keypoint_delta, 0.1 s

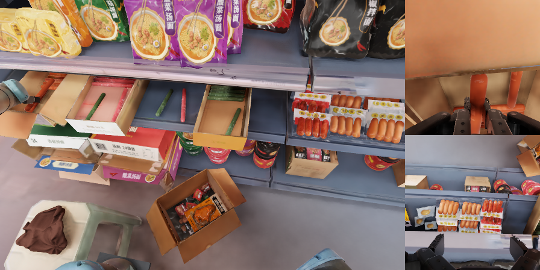R 410 319 229, 8 87 48, -99 0 15, 88. L -762 658 634, 22 80 55, -94 3 34, 18. Camera 745, -8 84 53, 100 9 0

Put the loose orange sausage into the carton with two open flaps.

L502533509507510481487510487
